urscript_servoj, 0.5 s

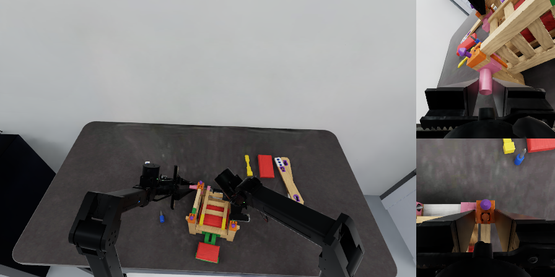R joints 45 104 81 -47 25 -131, 347 -67 112, 49 -8 -87, -14 -99 1, 24. L joints -7 106 50 15 58 -93, 379 107 83, 28 -89 -36, -70 7 -71, 17. Camera -55 41 886, 66 1 -75, 4 -100 2
servoj([0.7846, 1.8172, 1.4203, -0.8239, 0.4413, -2.2828]) # right
rq_move(185) # right
servoj([-0.1274, 1.8436, 0.8713, 0.2548, 1.0079, -1.6275]) # left
rq_move(206) # left

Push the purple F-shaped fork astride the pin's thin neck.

rq_move(135) # right
servoj([-0.1347, 1.8459, 0.8755, 0.2486, 1.0110, -1.6250]) # left
rq_move(156) # left
